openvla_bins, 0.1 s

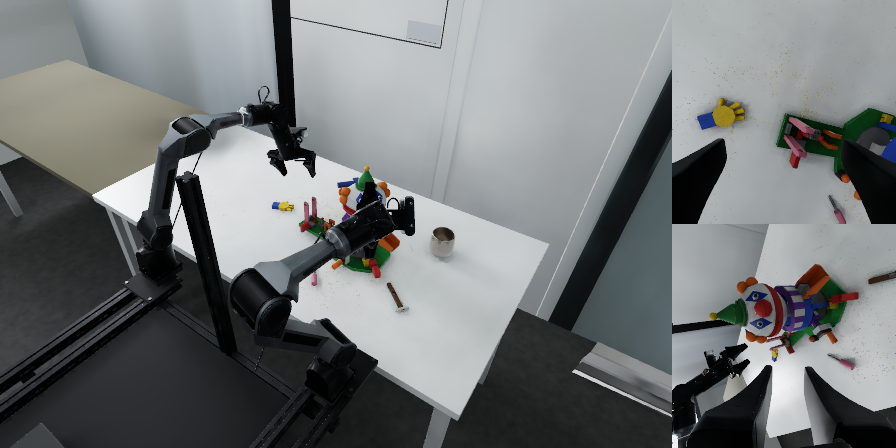R 73 -8 1037, -1 0 100, -1 100 0, 25. L -120 -164 1428, 27 70 66, 88 9 -46, 99. Camera 948, 1 -77 -63

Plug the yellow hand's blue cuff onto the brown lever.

128 128 128 128 128 128 64 122 133 136 125 120 129 255
